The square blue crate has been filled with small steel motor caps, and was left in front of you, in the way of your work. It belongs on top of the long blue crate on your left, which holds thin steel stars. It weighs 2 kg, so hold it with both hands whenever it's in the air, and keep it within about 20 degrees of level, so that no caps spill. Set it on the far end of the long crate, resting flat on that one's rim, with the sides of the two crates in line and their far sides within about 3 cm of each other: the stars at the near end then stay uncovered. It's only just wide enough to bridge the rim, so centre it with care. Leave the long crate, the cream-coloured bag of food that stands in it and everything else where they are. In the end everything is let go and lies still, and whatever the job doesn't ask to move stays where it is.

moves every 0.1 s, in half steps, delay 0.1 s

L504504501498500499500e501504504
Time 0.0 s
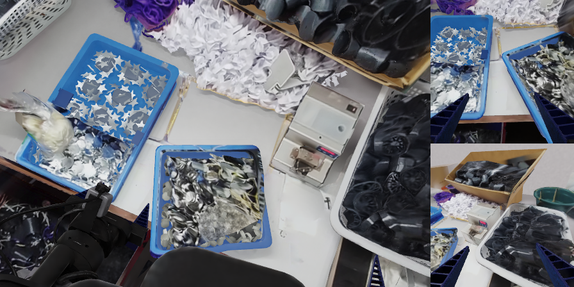C575 R584718261501527596600499500104e565658140 L454753294534559573591499458104e408689186

L515514500493498498500e503516512
L528526502487494498500e509530522
L541536505482492497500e514544533
L546538509480490495500e519552542
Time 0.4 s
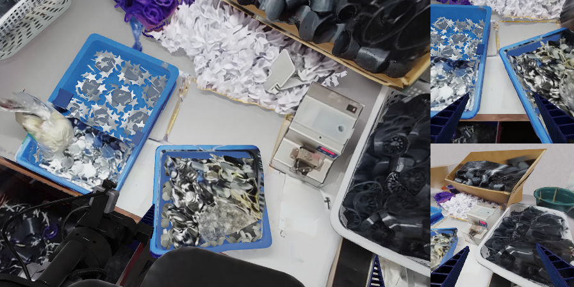C575 R584718261501527596600499500104e565658140 L459759294532566569593494463104e410694190

L543536512480486497500e523554550
L539526520484482501500e524554555
L534516523487478504500e528552561
L527506528491474505500e528546561
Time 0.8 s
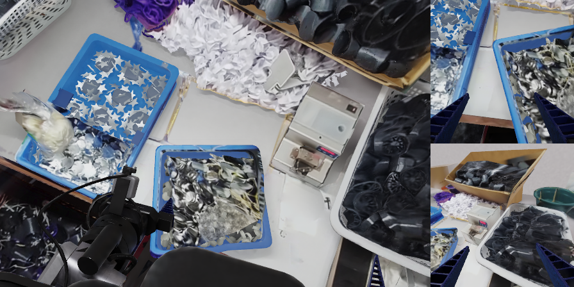C575 R584718261501527596600499500104e565658140 L465765298521575563597491478104e414704201

L522496527495474504500e529538556
L517490524497478503500e526530547
L512488519501484502500e519520536
L508490512502490501500e511512522
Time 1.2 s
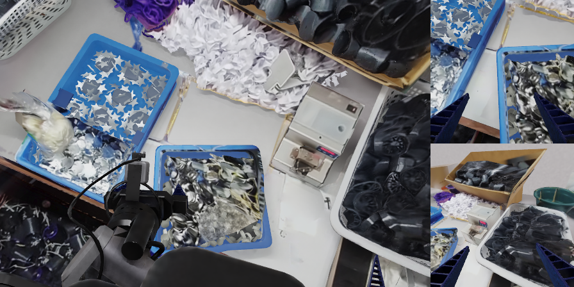C575 R584718261501527596600499500104e565658140 L468763303508576564600493495104e419711210

L506496505e505504509
hold
hold
hold
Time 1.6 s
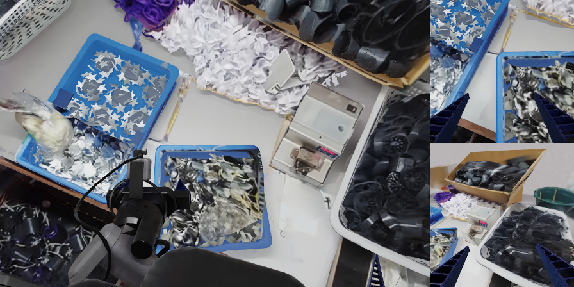C575 R584718261501527596600499500104e566658141 L468763303507576564600493497104e420712212

hold
R499500502e502502501
R495502510502500506500e506510505
R487504520505500511500e513520509
R484506530506500515500e518528513
R478510538506500519500e524536518
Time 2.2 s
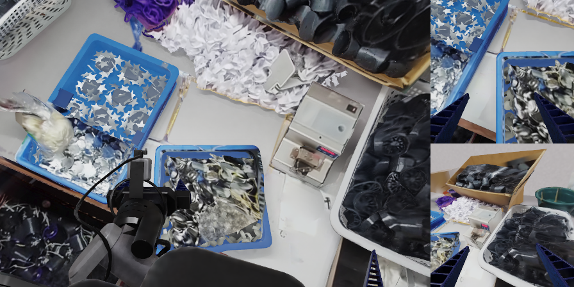C575 R582718265499523597600506499104e568662142 L468763303507576564600493497104e420712212

R470512546505498524500e530542525
R459516554504496528500e534548532
R451516560505494530500e539550541
R439518564503492530500e543552548
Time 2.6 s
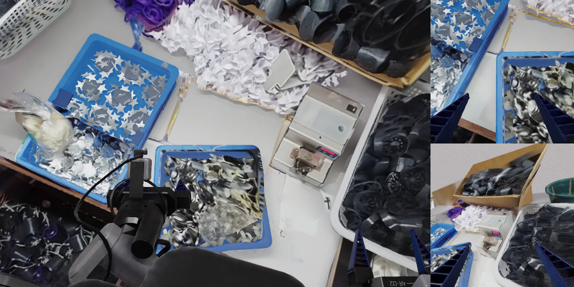C575 R574721276493519598596527501104e574671149 L468763303507576564600493497104e420712212

R427522563499488532500e543552556
R414524563497484532500e546550564
R407524560492480531500e548546571
R397526553488476531500e548540578
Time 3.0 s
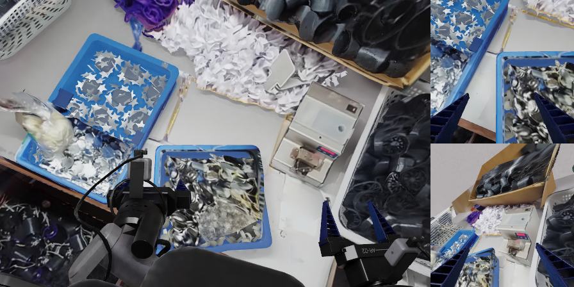C575 R557726289479518596586549510104e583681162 L468763303507576564600493497104e420712212

R392526544487474527500e546534585
R389530532483472522500e542526588
R390534522480468516500e544516593
R396536509477466513500e543504598
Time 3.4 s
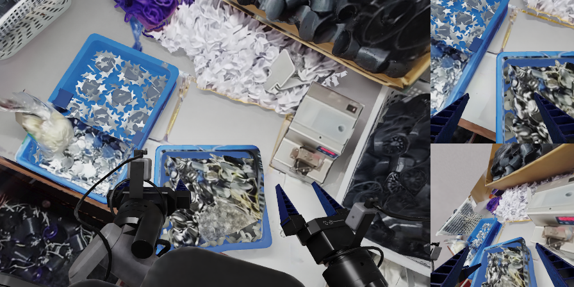C575 R533731296456523587573566519104e592687179 L468763303507576564600493497104e420712212

R407540496475466507500e538496595
R419542486473466502500e531490591
R436544479472468498500e528482588
R455544474474472495500e525472586
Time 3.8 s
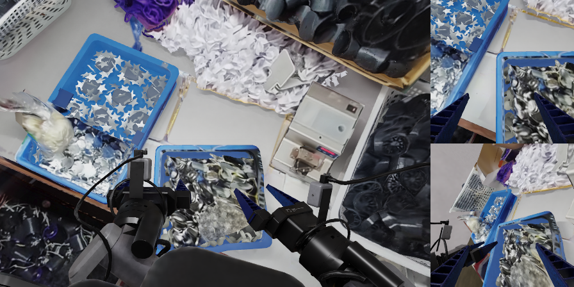C575 R515740294436537568564574521104e599685199 L468763303507576564600493497104e420712212

R473546470474474491500e524464581
R489544470473476487500e520458575
R506540471475480484500e516454568
R520534475477482486500e514452561
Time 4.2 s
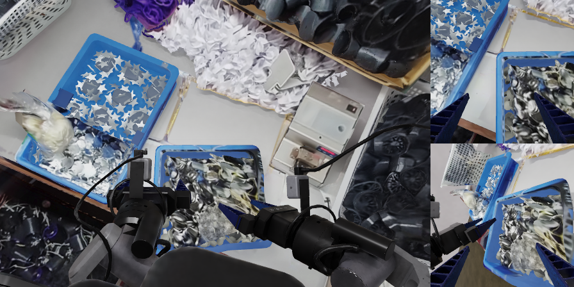C575 R511748287429553547566573518104e603678215 L468763303507576564600493497104e420712212

R529530479479486485500e511450553
R540524486480490483500e509450545
R540518488483494484500e507454538
R542512494486496487500e505456530
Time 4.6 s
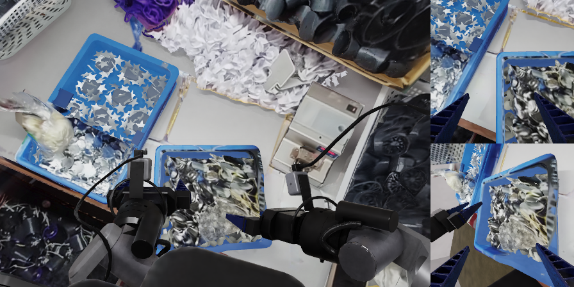C575 R517753284432566533572568513104e605668225 L468763303507576564600493497104e420712212

R540510493486496489500e503462524
R539506499490498488500e501466518
R534504501493500492500e502472514
R525502501494500495500e500480508
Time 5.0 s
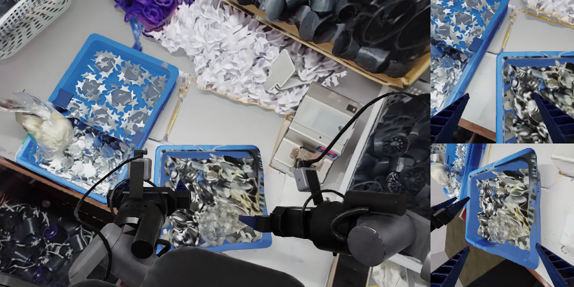C575 R523754282435572526576565509104e605662229 L468763303507576564600493497104e420712212

R517502501e501488504
R511500501e501494502
R508502500
R505500503
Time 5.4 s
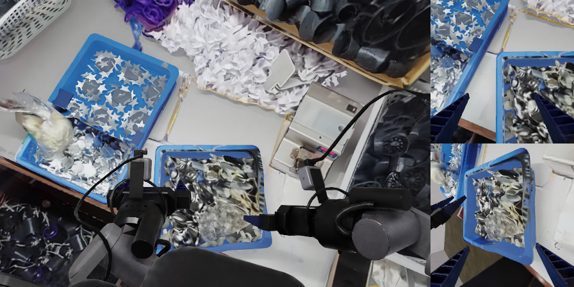C575 R525754282436573524576564508104e605660230 L468763303507576564600493497104e420712212

R505500503
R505500503
R504500501
hold
hold
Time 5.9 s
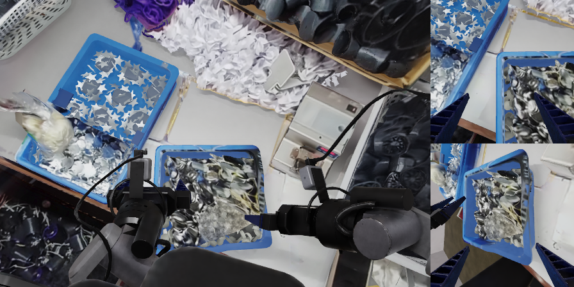C575 R525754282436573525576564508104e605660230 L468763303507576564600493497104e420712212

hold
hold
R501512502499500498484 L500504500500500500481
R502524506499500498484 L500508500500500500481
R493526506500500500492 L500510500500500500490e472500527
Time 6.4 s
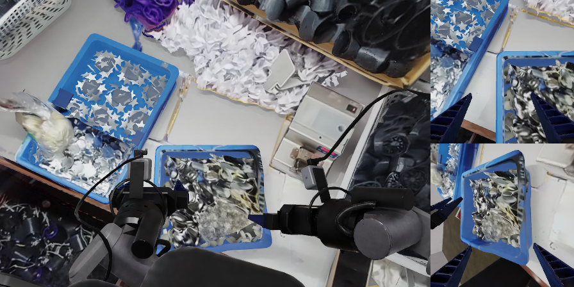C575 R527756283438574525577563508089e605661231 L468764303507576564600493497086e419712213

R491526505499500502486 L500510500500500500480e464500533
R493528504499498502486 L500512500500502500481
R493526504501500502493 L500512500500500500490
R493526506501500502489 L498514501500500500482
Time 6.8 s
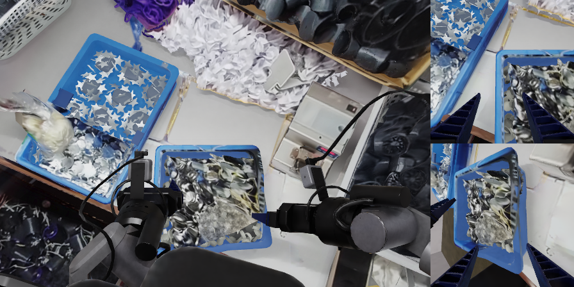C575 R527762284437574525577563507075e603665231 L468766303507576564600493498067e415712217

R495528506501498502489 L500514500500500500483e478498523
R495522506498500501494 L498512499498500501491e475498528
R493522504498500501489 L500512500501502502488
R492526502501498502489 L500516500500502500489
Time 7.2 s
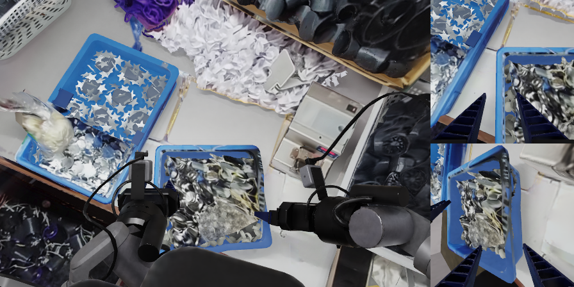C575 R527767286437574525577563508060e602669232 L469768304507576564600493498045e413712219

R492520500499500502494 L499514498500502500494
R489518499499500502490 L496512499
R485520500501500502490 L496516499e487498514
R487514498498500501495 L498512499e487500518
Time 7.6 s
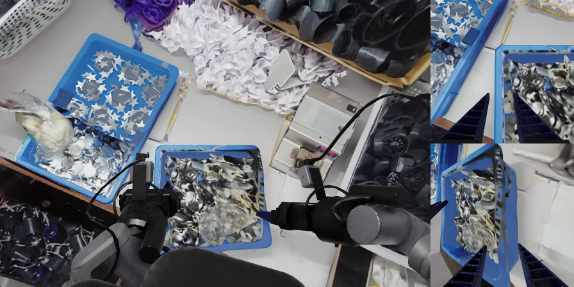C575 R527771286437574525577563508045e601673232 L469771303507576564600492498039e412712220

R489508499498500501494 L498506501
R489508499501498502495 L499506498
R489506497501498502460 L498506499498500501460
R489502497499500502460 L498502501498500501460
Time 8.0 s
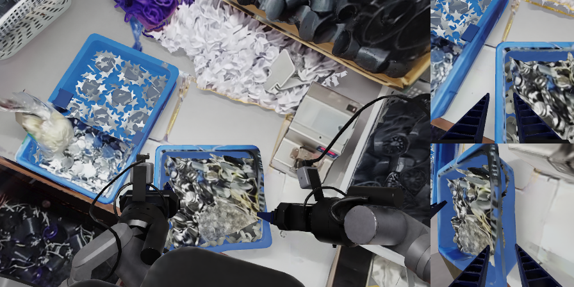C575 R527773286437574525577563508025e600674232 L469772303507576564600493497024e411711222

R489500499501500502475 L499500502501500502476
R496502499500500500486 L506498500502502499489
R496502499500500500486 L506498500501502498489
R496504499500500500486 L506498500499500498489
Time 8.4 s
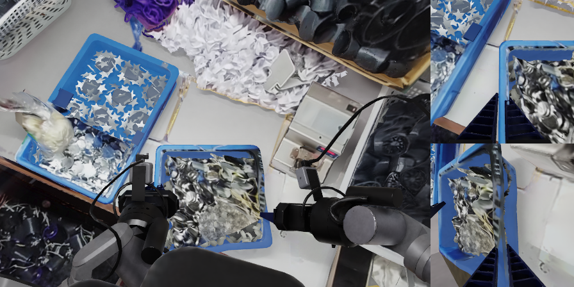C575 R526772286437574525577563508015e600674232 L468773303506576564600494498012e411711222

R494492500 L504488501
R494480500 L504476501
R483458505 L494452508
R472438517 L485432519e475492514
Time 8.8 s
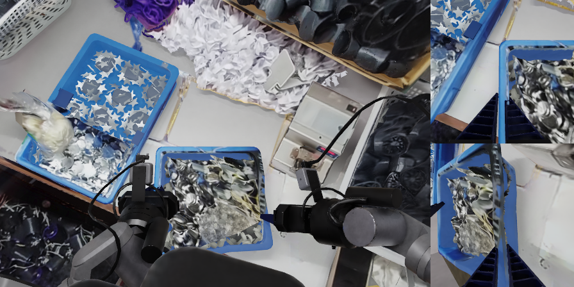C575 R526770285438575524578563506015e601671233 L467770302506578562600494498012e411711222

R475452516 L487452518506500498490
R488478510 L500476513506502498490
R490492503 L502490506
R491492505 L502490508
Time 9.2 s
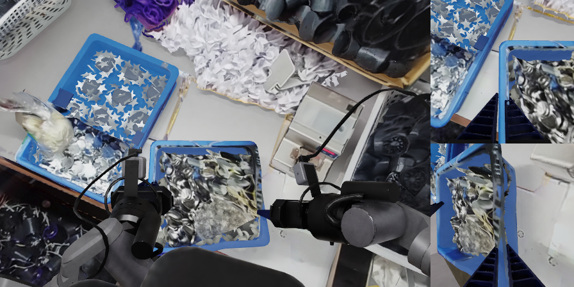C575 R524765286438574524578563507014e601667235 L465765304506577563600494498012e408711224

R492492507 L502490508
R492492507 L502490508
R492492507 L502490506
R493494504 L503494503
R494496502 L503496503
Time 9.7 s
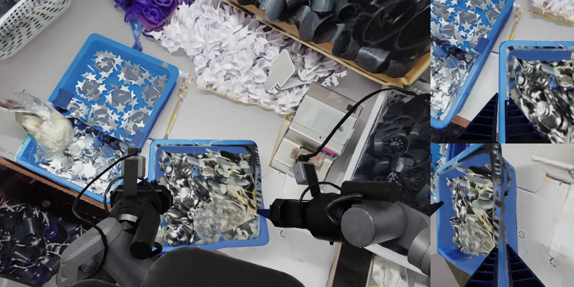C575 R524764287438574525577563507014e601666235 L465764304506577564600494497012e408710224

R494496502 L504498501
R494496502
R496496501
R487474506501502502490 L497478511499504498490
R479452512500506500490 L491456526499506498490
R466432527502510499490 L482434547501510498490
R461424532502510499490 L479426556501514498490
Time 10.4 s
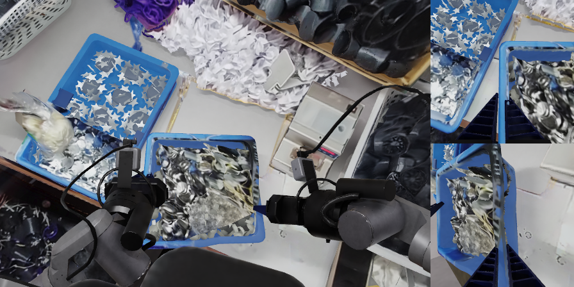C575 R520756289439575527578563502015e601660239 L462757309509577563600493493012e404709230

R452422543504512501490 L473422570503516497490
R448426551504514499490 L470426582503516497490
R459448539504508499490 L476450559502510499490
R472470527504502499490 L488474537502506499490
